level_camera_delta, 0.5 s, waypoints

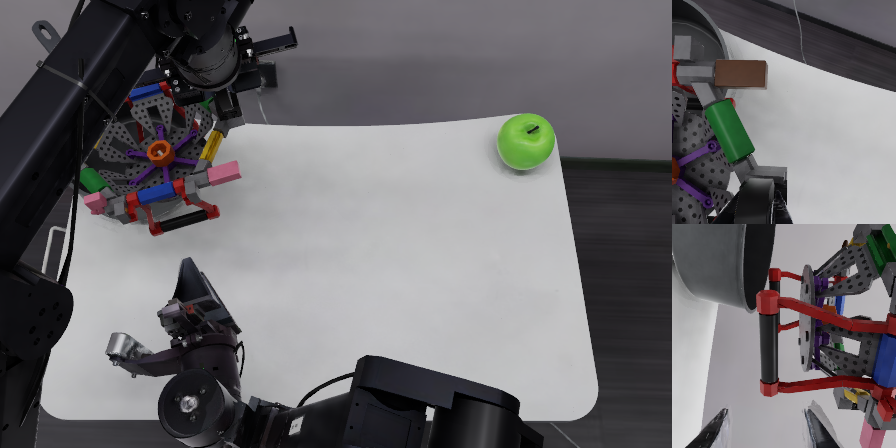R -150 700 260, -24 12 96, -19 -98 7, 36. L -116 576 433, -4 93 38, 96 -7 27, 12. Camera 841, 1 91 42, 100 -2 0

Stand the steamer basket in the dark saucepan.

R590491515488547543501 L449508553509506516488
